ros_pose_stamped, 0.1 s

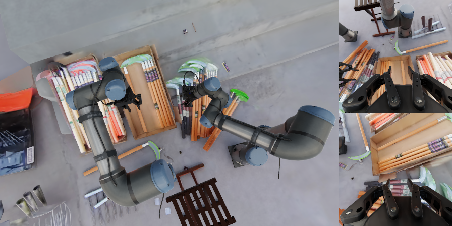R 466 -10 272, 8 46 -88, 99 -16 1, 54. L 438 291 433, -46 -7 -88, 1 100 -9, 51. Camera 193 140 1295, 20 -4 -98, -24 -97 -1
right_pose: {position: {x: 0.4658, y: -0.0098, z: 0.2724}, orientation: {x: -0.737, y: -0.631, z: -0.187, w: 0.154}}
right_gripper: {position: 0.0541}
left_pose: {position: {x: 0.4375, y: 0.2909, z: 0.4332}, orientation: {x: -0.016, y: -0.970, z: 0.042, w: 0.238}}
left_gripper: {position: 0.0505}

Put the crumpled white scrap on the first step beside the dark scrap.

right_pose: {position: {x: 0.4060, y: 0.0367, z: 0.2516}, orientation: {x: -0.684, y: -0.692, z: -0.169, w: 0.160}}
right_gripper: {position: 0.0542}
left_pose: {position: {x: 0.4376, y: 0.2908, z: 0.4331}, orientation: {x: -0.016, y: -0.970, z: 0.042, w: 0.238}}
left_gripper: {position: 0.0498}
